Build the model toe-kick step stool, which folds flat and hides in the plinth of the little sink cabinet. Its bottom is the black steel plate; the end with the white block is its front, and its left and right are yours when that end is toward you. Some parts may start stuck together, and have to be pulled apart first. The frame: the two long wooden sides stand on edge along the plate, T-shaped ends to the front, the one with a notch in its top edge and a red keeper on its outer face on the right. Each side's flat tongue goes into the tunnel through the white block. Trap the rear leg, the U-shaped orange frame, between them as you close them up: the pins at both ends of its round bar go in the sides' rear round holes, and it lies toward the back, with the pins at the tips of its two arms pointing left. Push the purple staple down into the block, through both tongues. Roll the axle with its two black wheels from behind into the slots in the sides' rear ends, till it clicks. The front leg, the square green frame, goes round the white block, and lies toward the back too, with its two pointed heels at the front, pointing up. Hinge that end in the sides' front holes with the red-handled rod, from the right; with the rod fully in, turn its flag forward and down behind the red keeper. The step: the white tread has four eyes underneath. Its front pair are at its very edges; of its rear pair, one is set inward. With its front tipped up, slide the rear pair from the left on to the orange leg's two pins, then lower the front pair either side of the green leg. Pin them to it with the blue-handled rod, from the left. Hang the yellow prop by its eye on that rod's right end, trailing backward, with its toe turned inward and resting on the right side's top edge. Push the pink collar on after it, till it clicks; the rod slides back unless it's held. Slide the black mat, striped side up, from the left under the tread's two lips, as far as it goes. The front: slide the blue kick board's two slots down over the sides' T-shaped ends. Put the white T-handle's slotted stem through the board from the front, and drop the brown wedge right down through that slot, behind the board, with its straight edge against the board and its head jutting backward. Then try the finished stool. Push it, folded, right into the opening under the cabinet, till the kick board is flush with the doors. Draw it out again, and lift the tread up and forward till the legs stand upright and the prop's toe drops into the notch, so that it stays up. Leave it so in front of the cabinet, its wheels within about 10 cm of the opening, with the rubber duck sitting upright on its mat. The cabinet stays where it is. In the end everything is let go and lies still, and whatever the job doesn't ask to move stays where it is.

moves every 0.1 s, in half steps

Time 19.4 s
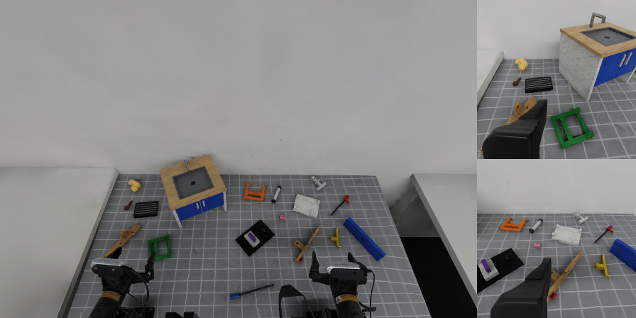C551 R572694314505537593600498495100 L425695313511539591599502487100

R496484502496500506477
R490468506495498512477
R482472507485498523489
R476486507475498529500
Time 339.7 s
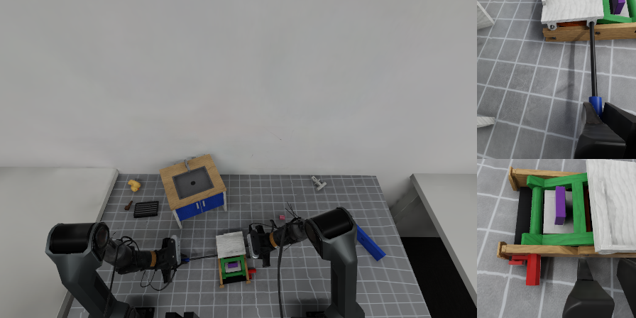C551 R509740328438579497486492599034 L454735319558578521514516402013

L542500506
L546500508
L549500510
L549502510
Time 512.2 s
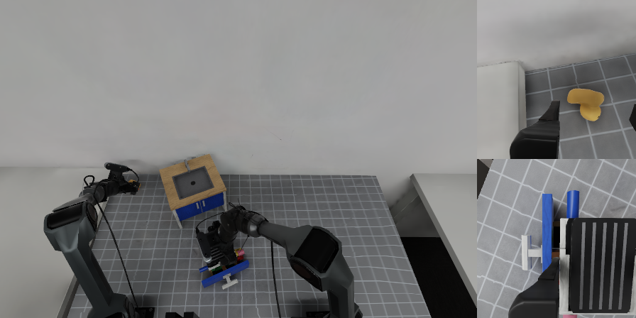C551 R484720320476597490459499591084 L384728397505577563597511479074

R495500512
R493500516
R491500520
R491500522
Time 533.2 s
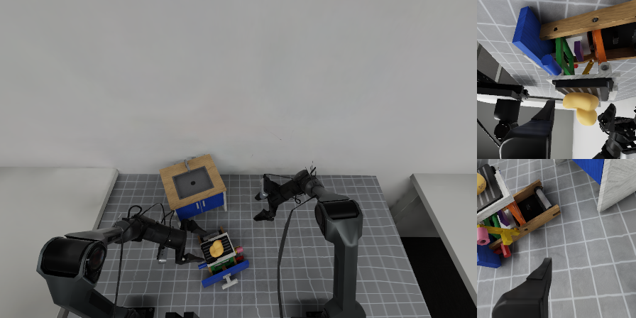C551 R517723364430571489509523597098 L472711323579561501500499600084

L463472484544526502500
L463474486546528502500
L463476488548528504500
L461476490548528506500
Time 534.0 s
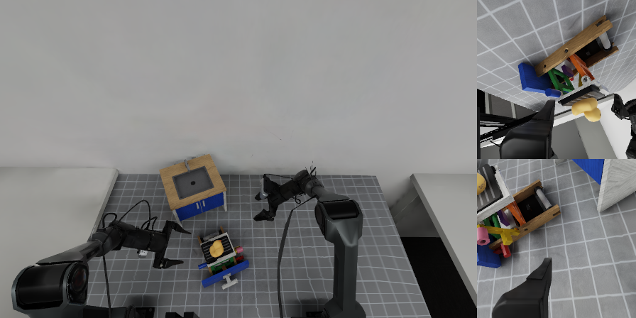C551 R517723364430571489509523597098 L458709321574566510521462590084

L494480492522514499500
L496480494522514499500
L494480494522514499500
L492482492522516499500
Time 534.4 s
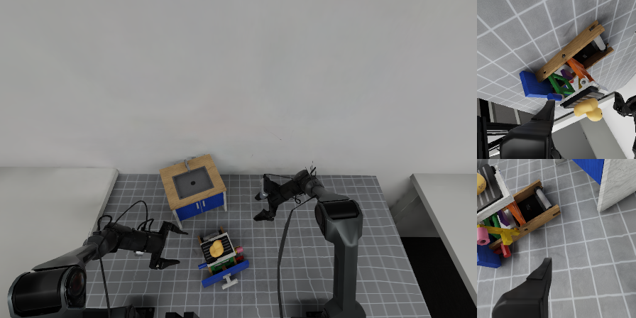C551 R517723364430571489509523597098 L455709321573567513525455586084

L492482492524516499500
L496480492520514499500
L504480492516512497500
L508480494510510496500
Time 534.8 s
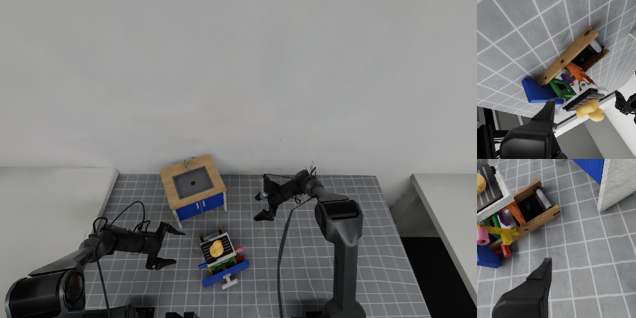C551 R517723364430571489509523597098 L453708321572568515529451582084

L510482494508510494500
L510482494508510494500
L512482493508510494500
L512482493508508494500
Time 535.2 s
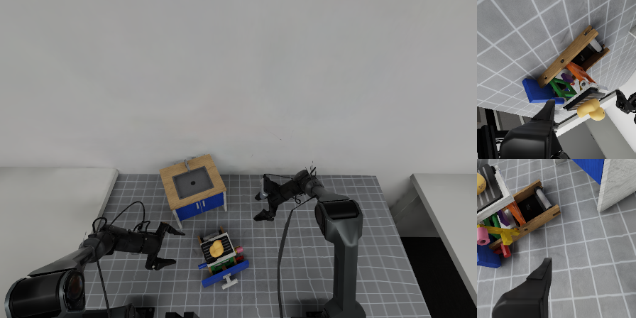C551 R517723364430571489509523597098 L453708321573567515530449581084

L510484496506506494500
L508488498504504496500
L506492500
L502494502
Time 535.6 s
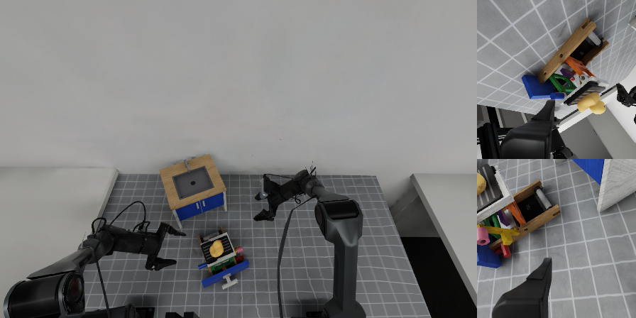C551 R517723364430571489509523597098 L454707320574566514531448579084

hold
hold
hold
hold
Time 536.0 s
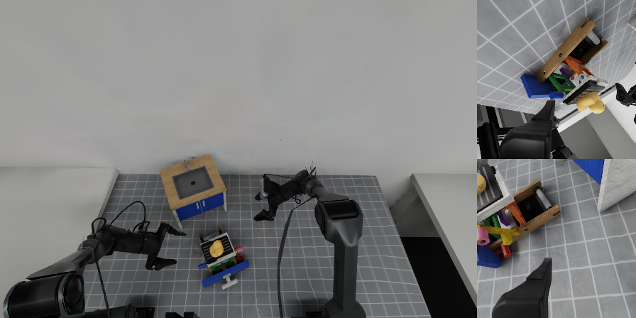C551 R517723364430571489509523597098 L454706320574565514531447579084

hold
hold
hold
hold
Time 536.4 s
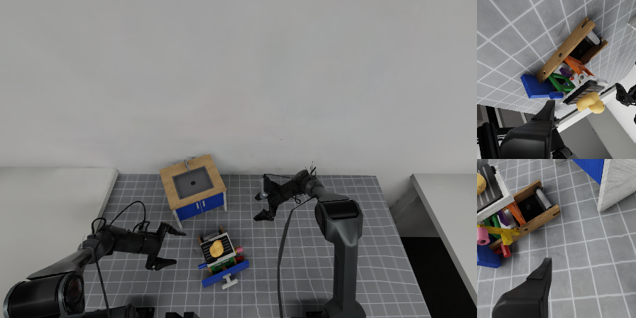C551 R517723364430571489509523597098 L454706320574565514531447579084

hold
hold
hold
hold
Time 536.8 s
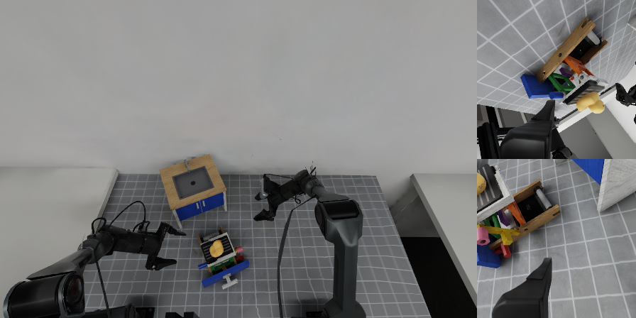C551 R517723364430571489509523597098 L454706320574565514531447579084

done
